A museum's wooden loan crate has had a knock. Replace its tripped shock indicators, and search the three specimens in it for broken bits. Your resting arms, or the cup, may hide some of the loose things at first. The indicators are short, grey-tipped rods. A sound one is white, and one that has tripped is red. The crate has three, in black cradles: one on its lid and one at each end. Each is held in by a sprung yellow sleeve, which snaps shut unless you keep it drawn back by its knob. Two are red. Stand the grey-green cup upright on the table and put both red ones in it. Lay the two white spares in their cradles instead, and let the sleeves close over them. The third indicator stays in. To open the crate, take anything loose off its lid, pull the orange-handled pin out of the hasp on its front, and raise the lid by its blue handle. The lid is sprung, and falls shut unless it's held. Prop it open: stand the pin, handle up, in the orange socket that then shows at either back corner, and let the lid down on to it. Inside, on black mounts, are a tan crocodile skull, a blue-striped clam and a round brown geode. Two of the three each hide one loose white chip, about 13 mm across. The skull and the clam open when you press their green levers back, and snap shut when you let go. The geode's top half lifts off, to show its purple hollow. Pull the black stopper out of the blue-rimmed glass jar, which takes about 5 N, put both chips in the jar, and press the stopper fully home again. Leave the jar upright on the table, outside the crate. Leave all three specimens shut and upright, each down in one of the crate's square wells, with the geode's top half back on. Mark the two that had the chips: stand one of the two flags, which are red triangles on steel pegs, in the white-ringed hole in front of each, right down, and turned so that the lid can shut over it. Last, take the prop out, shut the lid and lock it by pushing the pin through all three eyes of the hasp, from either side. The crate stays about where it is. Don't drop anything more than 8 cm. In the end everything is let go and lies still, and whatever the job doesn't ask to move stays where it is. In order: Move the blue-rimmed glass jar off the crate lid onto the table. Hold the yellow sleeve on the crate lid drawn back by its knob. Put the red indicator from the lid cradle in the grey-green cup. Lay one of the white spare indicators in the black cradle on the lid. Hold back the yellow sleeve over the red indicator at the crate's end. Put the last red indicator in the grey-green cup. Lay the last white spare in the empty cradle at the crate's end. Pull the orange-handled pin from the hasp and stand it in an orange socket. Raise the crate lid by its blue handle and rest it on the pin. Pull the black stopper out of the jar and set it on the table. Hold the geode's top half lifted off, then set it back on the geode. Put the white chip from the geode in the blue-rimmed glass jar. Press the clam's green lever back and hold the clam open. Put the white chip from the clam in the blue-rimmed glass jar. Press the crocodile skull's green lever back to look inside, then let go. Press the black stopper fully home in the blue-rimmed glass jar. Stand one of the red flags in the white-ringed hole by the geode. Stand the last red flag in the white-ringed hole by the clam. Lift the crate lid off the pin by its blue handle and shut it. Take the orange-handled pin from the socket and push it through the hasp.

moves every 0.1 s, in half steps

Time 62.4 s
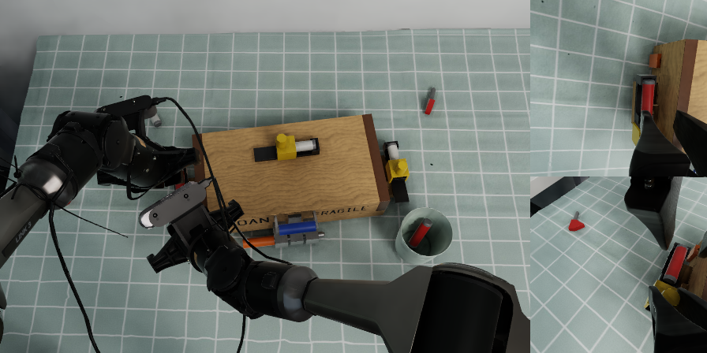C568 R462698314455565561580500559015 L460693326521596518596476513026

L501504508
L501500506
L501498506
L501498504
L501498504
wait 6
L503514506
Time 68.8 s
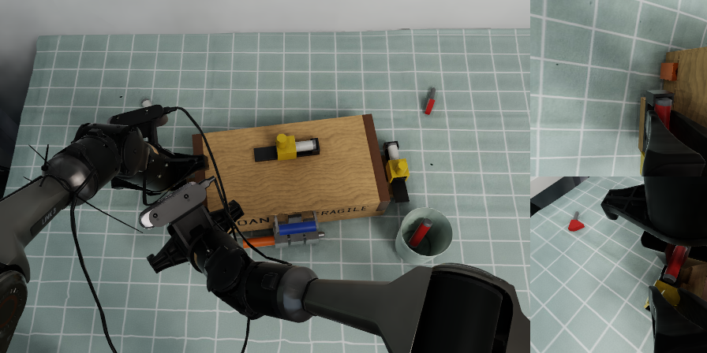C568 R462698314455565561581500559015 L461703329521596519597477512014

L516432512506506497490
L530408526516512496490
L559388544527526490490
L578378556537536487490
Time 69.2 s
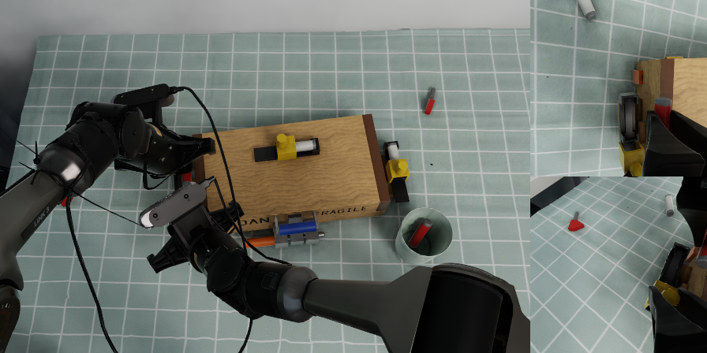C568 R462698314455565561581500559015 L467691333525594524596473503014

L596372553540546486490
L605370544542550486490
L623386525539562487490
L635404510537570489490
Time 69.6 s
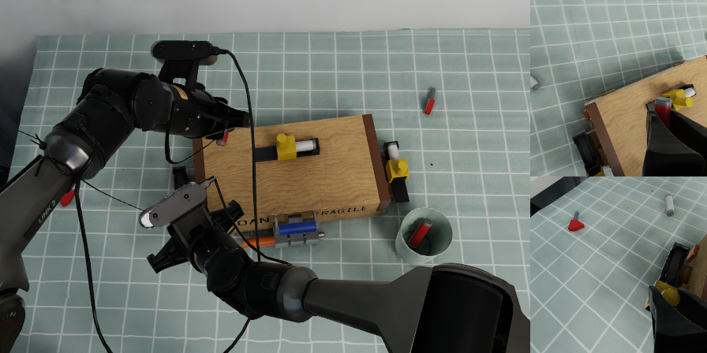C568 R462698314455565561581500559015 L485673340541585533589469468014

L645444486529580492490
L651476471524586497490
L651498453522588497490
L650506443522588495490
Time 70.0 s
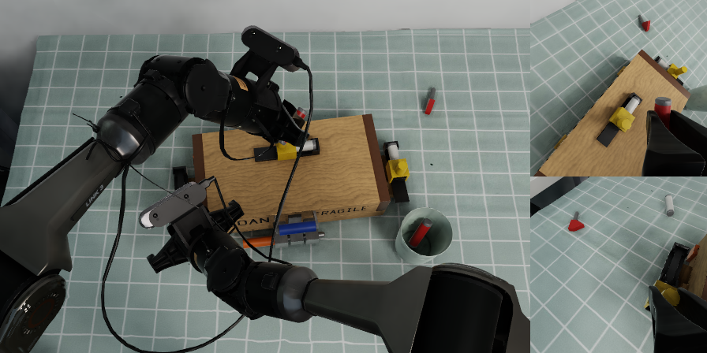C568 R462698314455565561581500559015 L509671336557580519563473427014

L646506433523586491490
L643506428525584488490
L638504418526584484490
L635504411526584480490
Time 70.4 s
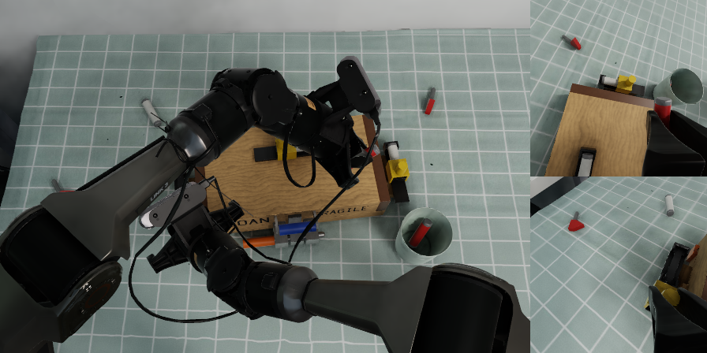C568 R462698314455565561581500559015 L532674324566575498519481404014

L628504403527582476490
L623502396526580472490
L604510405524568472490
L587518415521558475490
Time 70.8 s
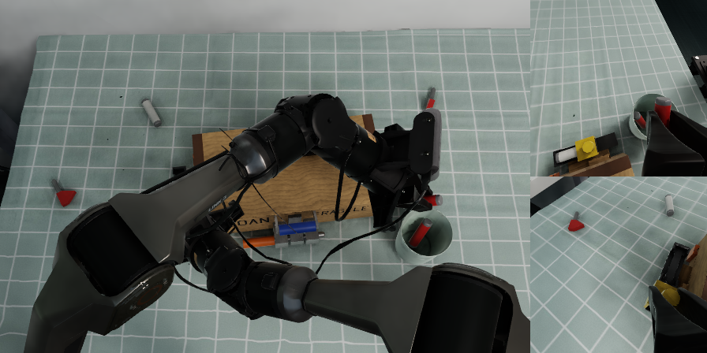C568 R462698314455565561581500559015 L551679309571567478476494403014

L553524448512536484490
L527528478507516491490
L509512495501504496490
L504500499
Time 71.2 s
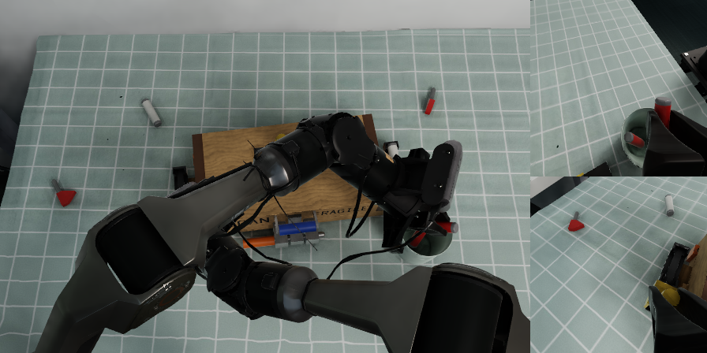C568 R462698314455565561581500559015 L556684303570565472464498407014

L502492500
L502490498500500498490
L502490500
L502490502
L502490502
L502490502
L502490502
L502490502
L502490502
L502490502
L502490502
L502490502
L502490502
L502492502
L502492502
L502492502
L502492502
L502492502
L500494502
L500494502
L500494500
L502494500
L500494500
L500494500
L500494500
L500496500
L500496500
L500494500
L500506502
L501518504
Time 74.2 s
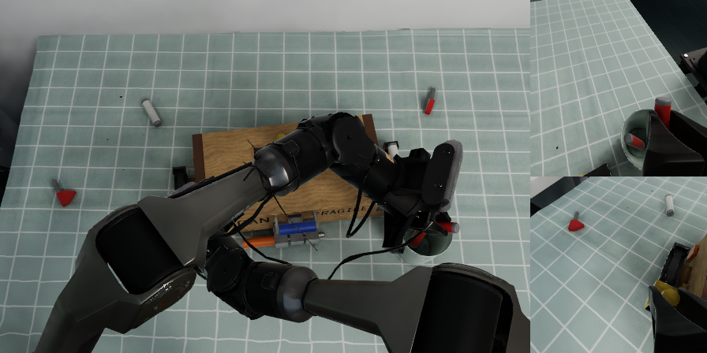C568 R462698314455565561581500559015 L556683303571564471464498407014

L501530504
L501546504
L498558502
L498560502
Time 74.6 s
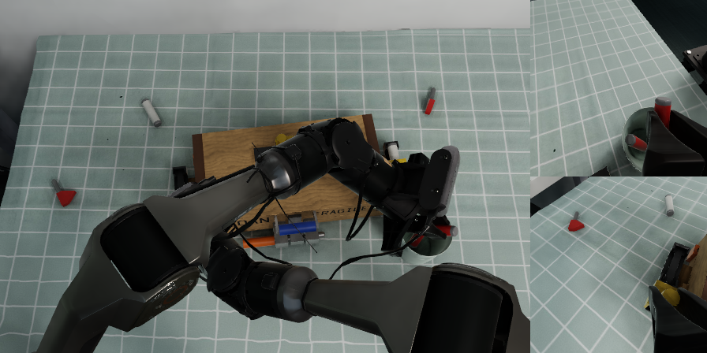C568 R462698314455565561581500559015 L556688303571564471463499407014

L498550502
L498540502
L498528502
L496520503
